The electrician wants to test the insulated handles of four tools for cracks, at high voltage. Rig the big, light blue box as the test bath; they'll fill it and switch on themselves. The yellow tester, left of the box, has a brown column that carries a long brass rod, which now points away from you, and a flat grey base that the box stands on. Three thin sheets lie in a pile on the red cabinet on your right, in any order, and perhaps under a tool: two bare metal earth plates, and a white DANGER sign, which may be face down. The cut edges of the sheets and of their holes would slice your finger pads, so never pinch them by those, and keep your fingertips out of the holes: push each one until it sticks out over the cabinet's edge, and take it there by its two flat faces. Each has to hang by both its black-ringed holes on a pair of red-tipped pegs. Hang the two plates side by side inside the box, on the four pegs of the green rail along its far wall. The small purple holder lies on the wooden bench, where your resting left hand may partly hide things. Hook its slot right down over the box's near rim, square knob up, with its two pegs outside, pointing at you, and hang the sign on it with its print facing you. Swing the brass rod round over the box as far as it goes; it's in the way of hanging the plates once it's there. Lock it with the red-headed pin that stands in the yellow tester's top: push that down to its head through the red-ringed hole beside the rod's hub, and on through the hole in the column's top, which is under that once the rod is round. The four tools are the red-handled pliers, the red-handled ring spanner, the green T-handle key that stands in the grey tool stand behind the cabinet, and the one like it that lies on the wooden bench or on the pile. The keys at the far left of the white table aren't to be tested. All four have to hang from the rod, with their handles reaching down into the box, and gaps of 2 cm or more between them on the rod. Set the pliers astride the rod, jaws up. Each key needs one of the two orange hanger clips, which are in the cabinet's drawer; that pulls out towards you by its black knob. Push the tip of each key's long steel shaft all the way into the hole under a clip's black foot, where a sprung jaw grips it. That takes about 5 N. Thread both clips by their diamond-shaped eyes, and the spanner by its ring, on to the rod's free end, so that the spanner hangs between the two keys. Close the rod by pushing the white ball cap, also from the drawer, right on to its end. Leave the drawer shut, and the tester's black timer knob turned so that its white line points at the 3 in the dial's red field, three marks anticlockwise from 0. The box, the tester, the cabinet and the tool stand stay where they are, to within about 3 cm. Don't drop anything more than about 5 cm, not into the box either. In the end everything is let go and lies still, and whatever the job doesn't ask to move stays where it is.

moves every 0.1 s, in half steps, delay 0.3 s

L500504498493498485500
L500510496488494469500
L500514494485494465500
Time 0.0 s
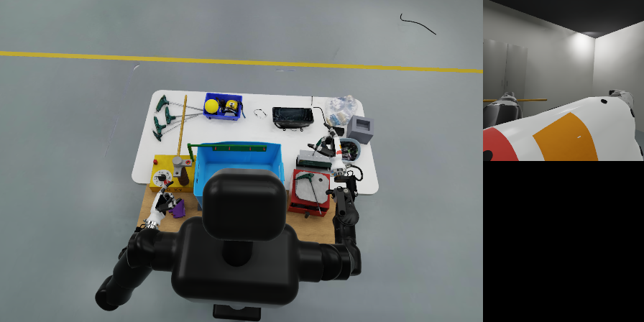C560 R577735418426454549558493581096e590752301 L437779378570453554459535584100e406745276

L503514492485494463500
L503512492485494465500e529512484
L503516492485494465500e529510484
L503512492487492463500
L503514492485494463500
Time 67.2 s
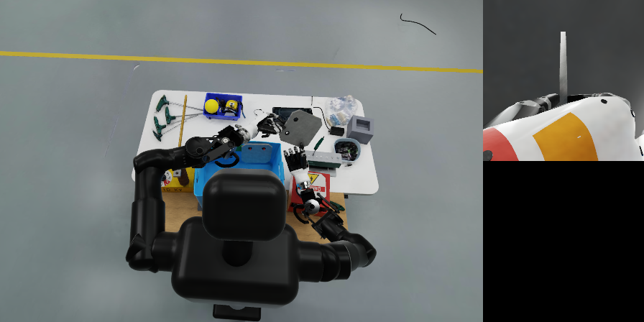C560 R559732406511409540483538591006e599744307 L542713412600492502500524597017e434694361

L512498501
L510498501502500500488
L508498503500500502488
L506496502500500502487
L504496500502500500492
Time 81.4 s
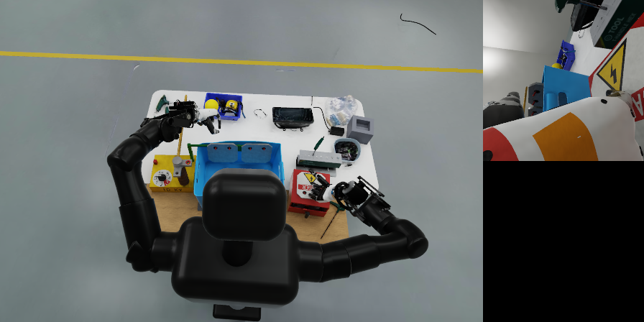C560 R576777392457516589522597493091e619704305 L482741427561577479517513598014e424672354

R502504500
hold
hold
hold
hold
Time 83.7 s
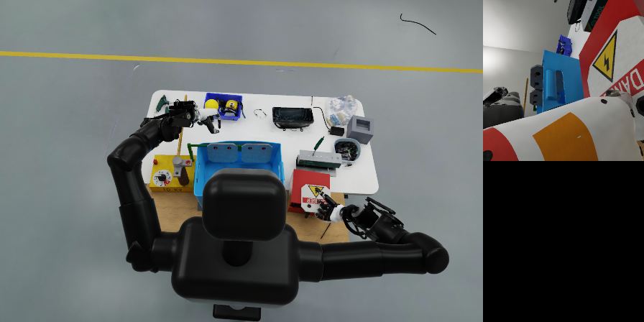C560 R580776370459515590521597494090e621691292 L482741427561577479516513598015e424672354

R512544443507522519477
R509554463503520516483
R504544478501514512495
R501536492499512508485
R500532502498512504484
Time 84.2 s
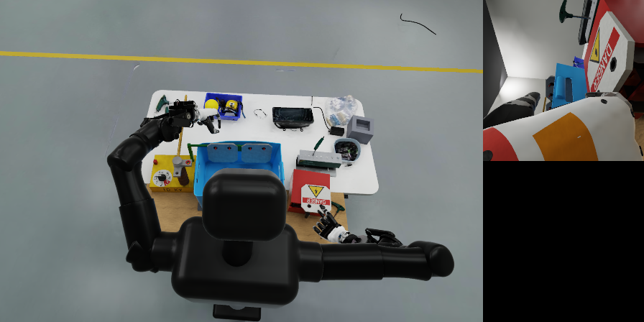C560 R582780356478500597507600502049e620689289 L482741427561577479516513598015e424672354

R498526504498510504495
R498522504500506504500
R500518502500506502500
R500514502500506502500
R498514502498504504500
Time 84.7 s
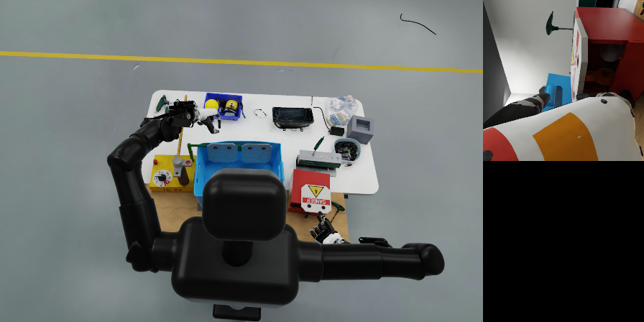C560 R583789355488499599502600501029e621699290 L482741427561577479516513598015e424672354

R500514502498506502500
R498512504500506502500
R498508502
hold
hold
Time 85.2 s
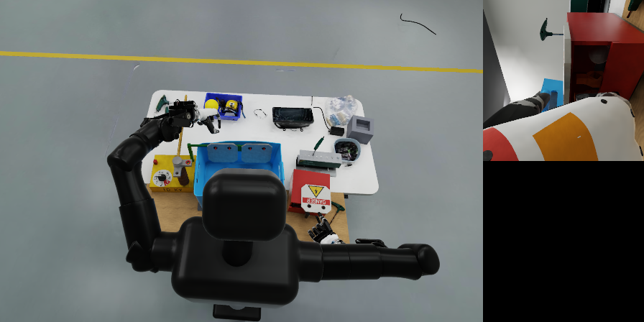C560 R583793355493500600500600500029e621703291 L482741427561577479516513598015e424672354

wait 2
R498498526502500500494
R499498546502502502494
R497496538
R497498518
R499500510
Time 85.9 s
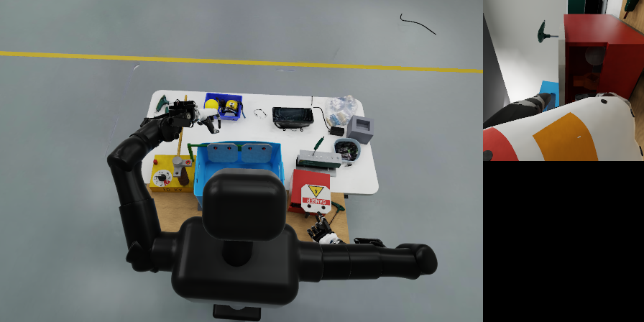C560 R583794358495500600499600500026e621705292 L482741427561577479516513598015e424672354

R499498510500498500488
R497498508500498498488
R497500508500500498487
R495498508500500500491
R496498506
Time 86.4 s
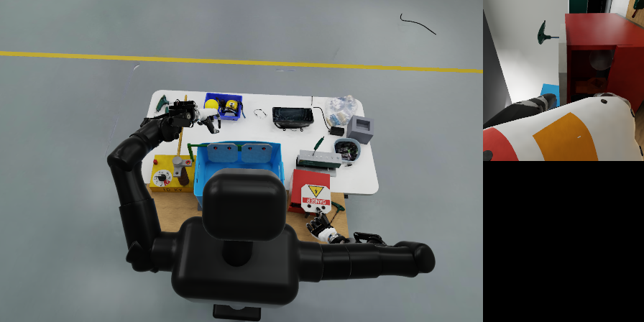C560 R583793362495499600499600501014e621706293 L482741427561577479516513598015e424672354

R498498504
hold
hold
R498468502
R498438502
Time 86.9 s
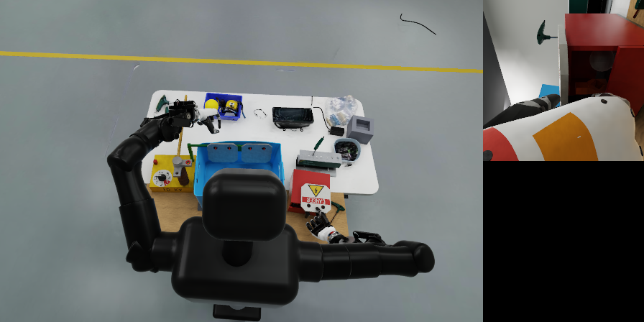C560 R583793363495500600500600500006e621706293 L482741427561577479516513598015e424672354

R502454502
R502484502
hold
hold
hold
R501490510505494490499 L527502490505500492500
